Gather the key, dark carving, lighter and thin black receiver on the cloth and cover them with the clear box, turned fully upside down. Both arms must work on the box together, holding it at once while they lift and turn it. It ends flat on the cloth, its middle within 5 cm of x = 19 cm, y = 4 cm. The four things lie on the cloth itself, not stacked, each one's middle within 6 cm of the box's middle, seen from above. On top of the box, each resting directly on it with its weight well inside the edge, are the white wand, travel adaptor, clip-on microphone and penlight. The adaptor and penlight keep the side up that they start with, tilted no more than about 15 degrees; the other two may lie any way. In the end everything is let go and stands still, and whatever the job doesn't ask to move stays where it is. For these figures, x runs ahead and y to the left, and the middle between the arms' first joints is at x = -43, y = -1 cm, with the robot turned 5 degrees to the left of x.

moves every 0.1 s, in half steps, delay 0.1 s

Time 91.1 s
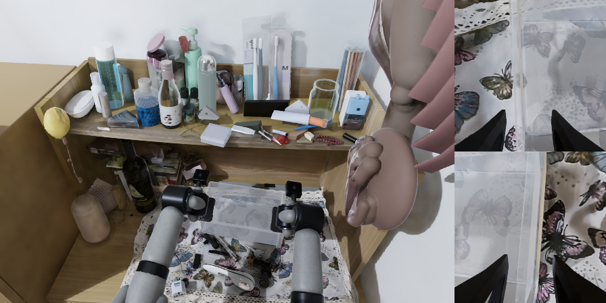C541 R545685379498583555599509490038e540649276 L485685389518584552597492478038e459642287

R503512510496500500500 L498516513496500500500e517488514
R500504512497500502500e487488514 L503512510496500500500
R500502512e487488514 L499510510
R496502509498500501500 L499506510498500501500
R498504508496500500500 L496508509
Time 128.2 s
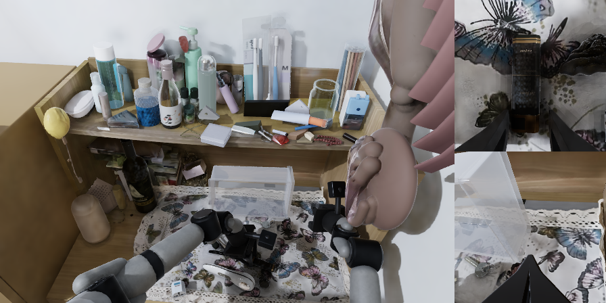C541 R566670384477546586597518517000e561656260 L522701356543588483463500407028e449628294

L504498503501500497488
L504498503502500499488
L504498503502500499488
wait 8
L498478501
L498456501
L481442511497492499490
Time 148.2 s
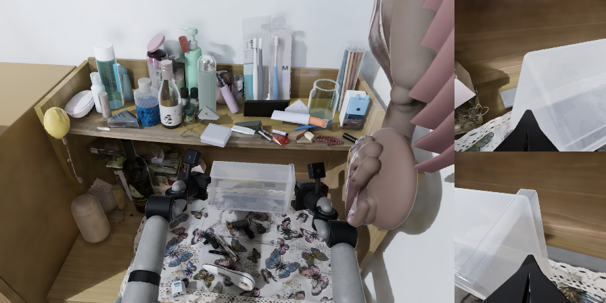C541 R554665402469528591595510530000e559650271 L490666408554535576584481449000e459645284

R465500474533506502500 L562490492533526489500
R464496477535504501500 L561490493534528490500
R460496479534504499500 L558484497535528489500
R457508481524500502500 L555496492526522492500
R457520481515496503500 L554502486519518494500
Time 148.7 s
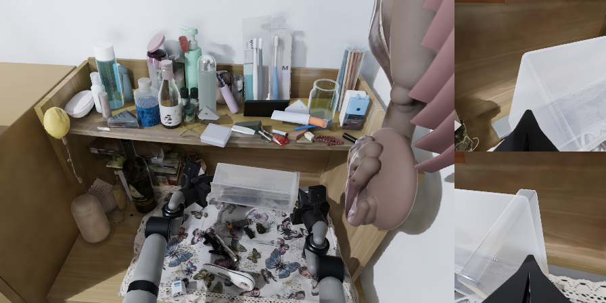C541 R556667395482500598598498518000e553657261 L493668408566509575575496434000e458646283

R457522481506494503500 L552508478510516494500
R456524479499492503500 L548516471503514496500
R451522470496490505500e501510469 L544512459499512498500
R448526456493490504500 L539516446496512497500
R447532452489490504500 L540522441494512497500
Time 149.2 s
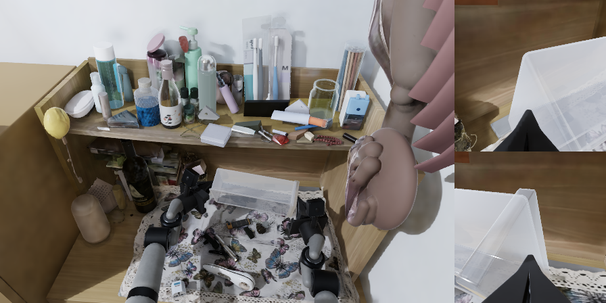C541 R555669390484496599599498516000e552659256 L493670405567505574574499433000e458647281

R447536452487490505500 L540526441492512498500
R448542453485490506500 L540534441488512500500
R448548453482490508500 L540538441484512500500
R449556458475490509500 L542546444479512500500
R450562459473490509500 L543552446477512499500
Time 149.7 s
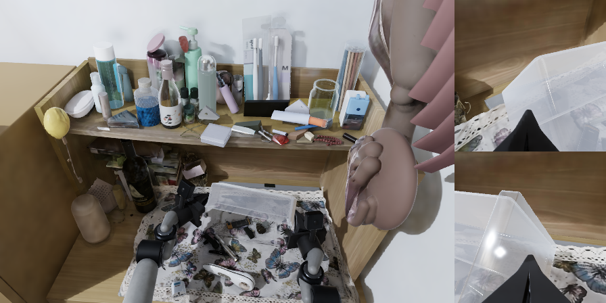C541 R553674380484504599599501516000e552662246 L490675395567511573574496433000e454654271

R454562471469490510500 L547552457474512499500
R456552483467490514500 L551538472474512499500
R458524494481490511500 L553510484485512497500e496494509
R463510507485490511500 L554502495489512497500e500488521
R464512513484490512500 L557506503488512495500
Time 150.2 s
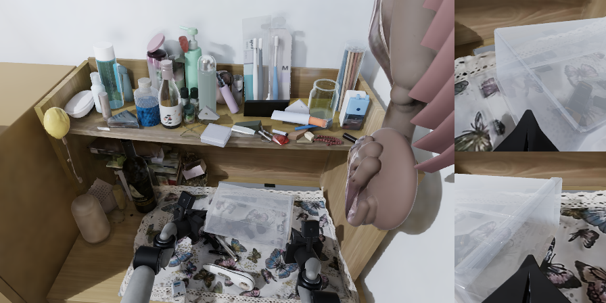C541 R551688376483528595598510514000e552662244 L489688390566529569575486435000e452654269

R463512516484490512500 L557508500485512494500
R463516507488490511500 L555504496490512494500
R464510504494492510500 L556502494493512492500
R462512501494492510500 L557502491493512492500
R462506501496492509500e504498507 L555498487496510493500
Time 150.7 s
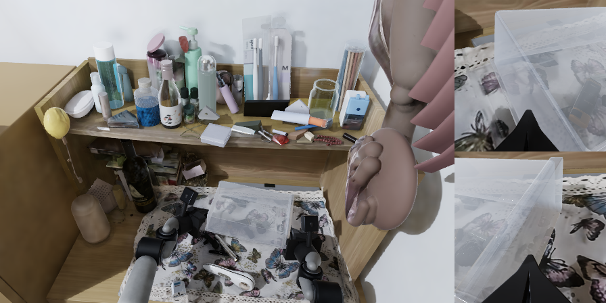C541 R552692378482536592598514513000e553661248 L489692393566535567575482436000e451652274

R462506501496492509500e506498506 L553498488496510493500
R461510499495490507500 L555504487496510493500
R460516498495490507500 L552508487496510493500
R459516496495490507500 L551506485496510493500
R458514494496492509500 L552506482496510493500
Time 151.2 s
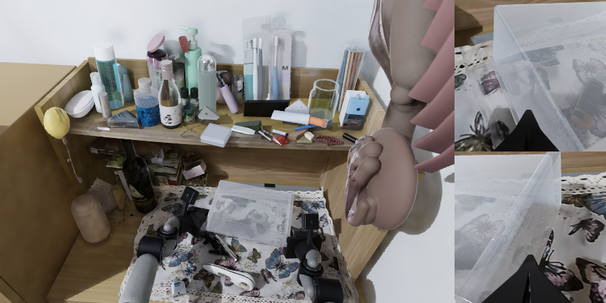C541 R552691379482536592598514513000e554661249 L490692394566536567575482436000e452651274

R458514494496492509500 L552506482496510493500
R459514493496492509500 L552506482496510493500
R459514493496492509500 L552506482496510493500
R458514491496492509500 L552506482496510493500
R458514491496492509500 L552506482496510493500
R458514491496490509500 L552506482496510493500
R458514491496492509500 L552506482496510493500
R458508491496492509500 L551502480496510493500
R457504490496490509500 L550498479496510493500
R457500490495490507500 L549494477496510493500
R457496490498492508500 L549490477496510493500
R456496491499492507500 L549488481498510492500
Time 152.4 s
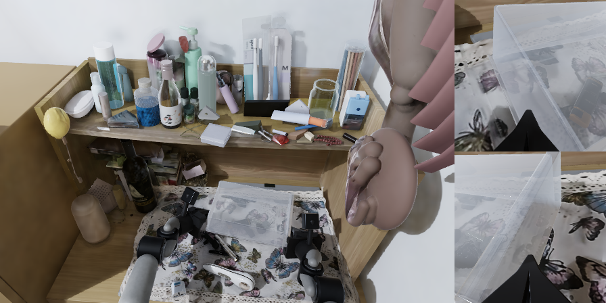C541 R552692379482538591598515513000e554661249 L490692393565537566575482436000e452651274

R458496494499492507500 L549490486498510492500
R457494497499490507500 L550490488498510492500
R457494497499490507500 L550490488498510492500
R457496497499490507500 L549490486500510491500
R457496497500490509500 L550490488500510491500
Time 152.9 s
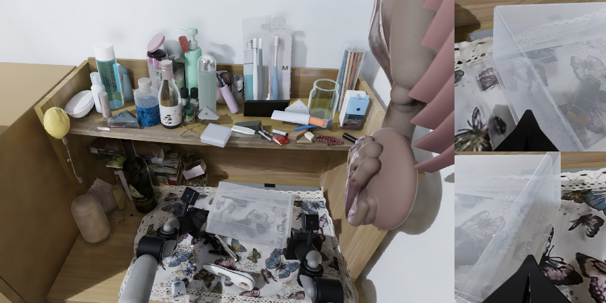C541 R552692378483538591598515513000e554661248 L490692392565537566575482436000e451651274

R458494498500490509500 L549490486498510492500
R458494498500490509500 L549490486498510492500
R477494497500494509500 L528490493500510491500
R498494497499498507500 L508492498500510491500
R513482490499504507500 L487484501498508492500
R526470485498510505500 L465478504
R532452480493516504500 L456452499494500501500
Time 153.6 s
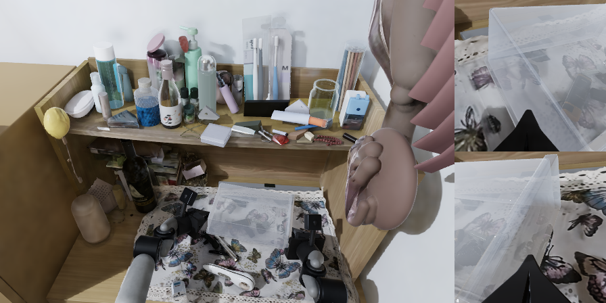C541 R554688377482537591598519511000e554661248 L488691391570535562570477433000e449651274

R533442472489520501500 L455430493490500503500
R527440503494504501500 L474446474498514505500
R531456531493488499500 L483488454503526510500
R529472532494488497500 L488510458500520509500
R524462535498486497500 L493512456501522511500
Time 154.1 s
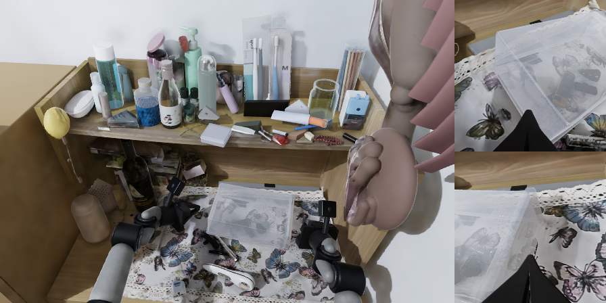C541 R562675379485543589598519508000e557659252 L480682385574541553564480426000e439649271

R523466537495480498500 L499498450506530510500
R530476529495488496500 L494498464505522509500
R518478515 L488502463506522510500
L496504447507532512500
R499512494 L489504444506536515500
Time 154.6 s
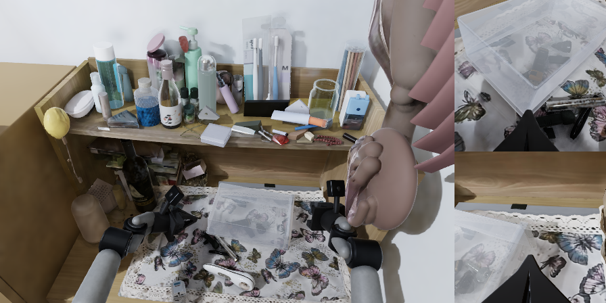C541 R565669385477544587597517516000e564655259 L480681374582544536545488411000e431646268

R499510494 L488506450506534515500
R499510494 L493502456506536515540
R502508495 L495500459508536514540
R501506497 L493498467508536514540
L488502470506534515535
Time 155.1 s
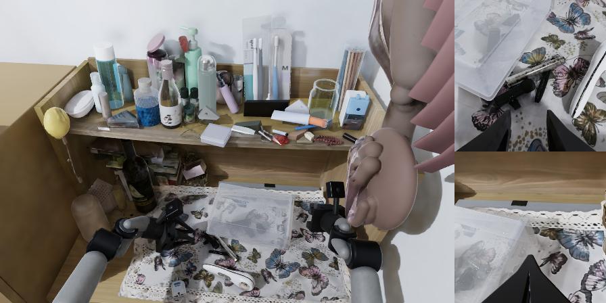C541 R565671385477545586597518516000e564655259 L478683362584553511515498401043e424641267

L491504471506534515522
L492502474508536514510
L492502474508536514500e484464525
L493500476508534514500e483460528
L488498479508534514500
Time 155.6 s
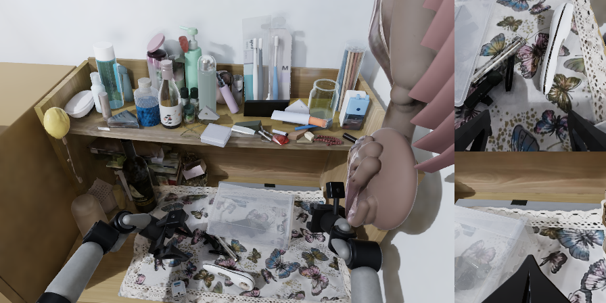C541 R565671384477545586597518516000e564655259 L477684354577563488482504402065e421635272

L488496479508534514500
L492500474506534515500
L495502471506536515500e489458525
L492502470508534514500e487450526
L486496476510534513500
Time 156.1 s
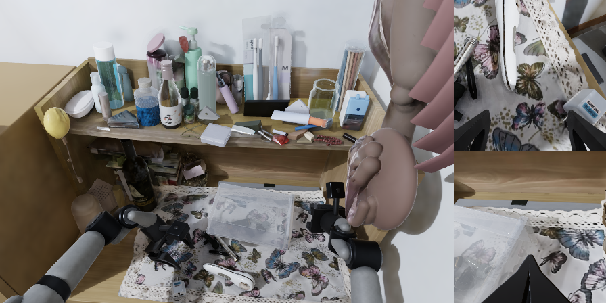C541 R565671384477545586597518516000e564655259 L476686346561573469450505414065e420627277

L483494478510532513500
L489500467506534515500e494462517
L494502464505534513500e492456518
L490498478506526510500
L486492492508518507500
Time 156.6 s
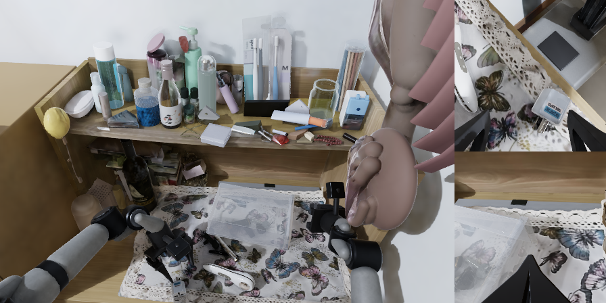C541 R565671384477545586597518516000e564655259 L473685339543580459428504431065e418619281

L493498488503512505500
L498502485502512503500e499464514
L498502485503512505500e499456519
L495492498505508504500
L494486506506508503500
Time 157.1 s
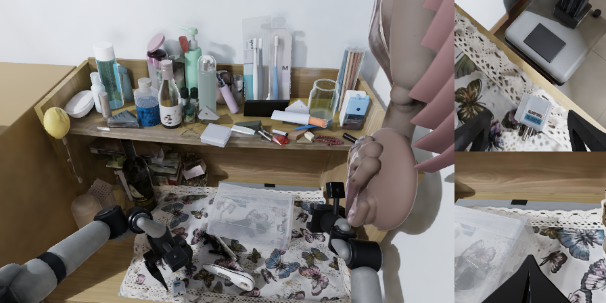C541 R565671384477545586597518516000e564655259 L471686335535583456420501440065e418613283

L501496493504510503500
L499502487502512503500e502470512
L500502488502510503500e506464515
L499492507
L502486515
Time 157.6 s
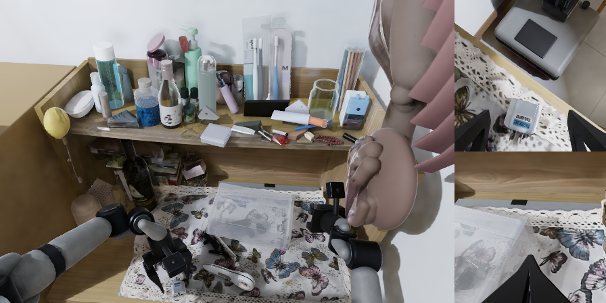C541 R565671384477545586597518516000e564655259 L470686333528585455416500446065e418609285

L505496504
L505500502
L504500500
hold
hold
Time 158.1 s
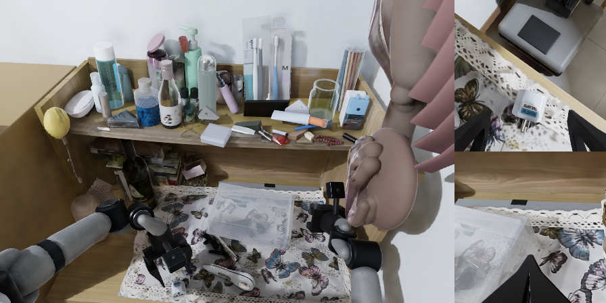C541 R565671384477545586597518516000e564655259 L471685333529585456416501446065e418608285

hold
L503522496
L503538494
L502544492
L503524498e513500511
L504516503e512492514
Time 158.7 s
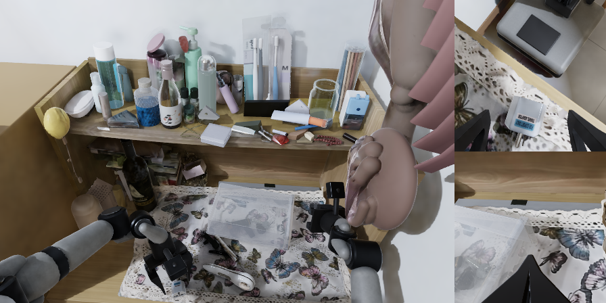C541 R565671384477545586597518516000e564655259 L471693331530584455416500445065e420611285

L504514503
L506514503
L503514501
L500514500
L500508500
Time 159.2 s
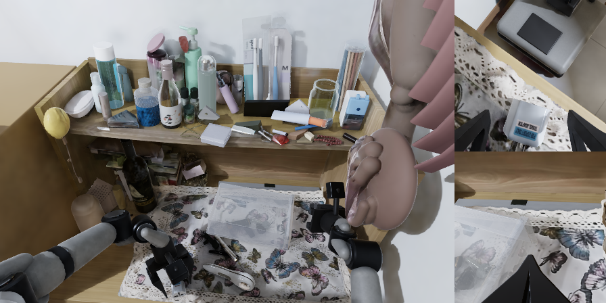C541 R565671384477545586597518516000e564655259 L471696331529585456416501446065e422611287

L503506501e509494508
L504508503e510494510
L503510501
L504506503
L503504501500500500461
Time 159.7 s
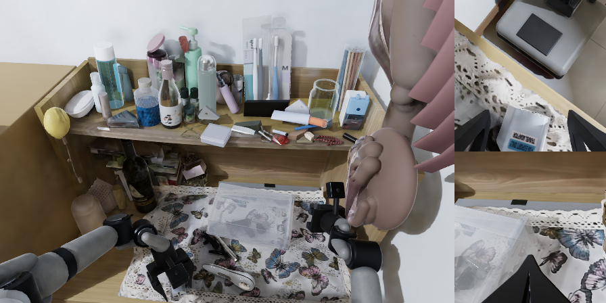C541 R565671384477545586597518516000e564655259 L472699331529584455416501446065e423612288

L501502502500500500461
L502500503500500500476
L500498504500500500487
L500498504500500500487
L499498503501500502487
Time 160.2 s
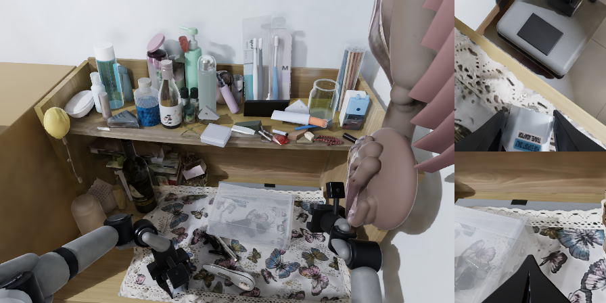C541 R565671384477545586597518516000e564655259 L472699331530584455416501446040e423612288

hold
hold
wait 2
L498476501
L497452504
L498430522500490500490
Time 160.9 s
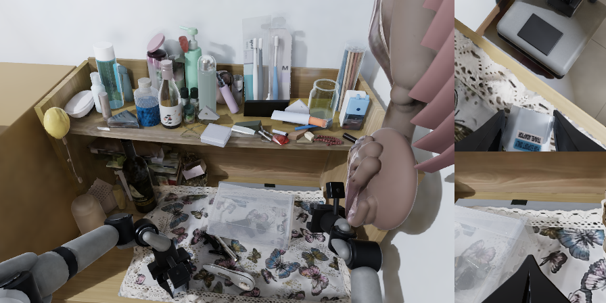C541 R565671384477545586597518516000e564655259 L473696331530584455416501446040e422610288

L499424539500480500490
L509442541500472500490
L523460537500466500490
L530470533501464497490
L531470535501464497490
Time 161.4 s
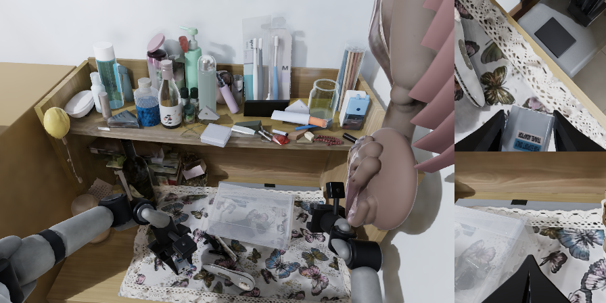C541 R565671384477545586597518516000e564655259 L477682341540584464433501426040e419601287

L530474536500462500490
L532470540502462499490
L532474537501464497490
L530480536499464498490
L531484535499462498490
